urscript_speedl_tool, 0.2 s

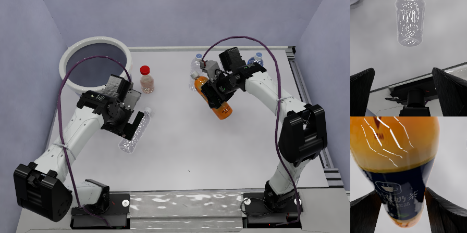R 157 820 534, -41 86 29, 66 7 75, 61. L -194 792 384, 5 95 30, 91 8 -41, 86. Camera 964, 0 87 49, 100 0 0

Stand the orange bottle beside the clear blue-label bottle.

speedl(in_tool([-0.036, 0.100, -0.038, -0.06, 0.29, 0.11]), a=5) # right
rq_move(123) # right
speedl(in_tool([0.011, 0.012, 0.019, -0.01, -0.12, 0.05]), a=5) # left
rq_move(0) # left
